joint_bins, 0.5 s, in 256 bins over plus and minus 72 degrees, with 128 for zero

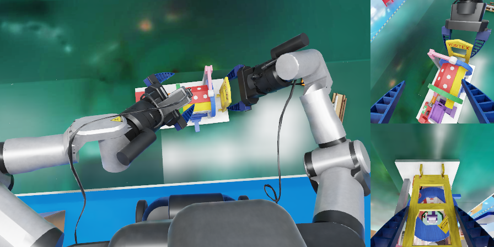R joints -41 -35 17 -72 -73 86 13, 417 -135 138, -3 51 -86, -100 -5 0, 84. L joints -68 69 -76 -133 27 44 50, 397 22 278, 54 -56 -63, -82 -50 -27, 102. Camera 184 21 1071, 15 -1 -99, -6 -100 0

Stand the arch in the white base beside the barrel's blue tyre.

128 129 129 131 129 126 125 106 128 128 128 128 128 128 128 255
